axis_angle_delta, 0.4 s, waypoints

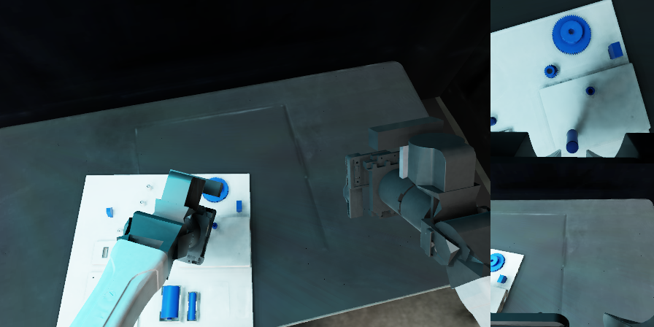R 335 -253 218, 72 0 -69, -1 -100 -1, 73. L 335 71 75, 30 -16 -94, -47 -88 0, 30. Camera 145 9 794, 44 -11 -89, -22 -98 1

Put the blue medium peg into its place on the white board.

right position: 0.0 0.0 0.0; rotation: -0.03 1.00 0.01 0.1
left position: 0.5 -0.1 -3.2; rotation: 0.36 0.93 -0.01 0.5; gripper: 3.0
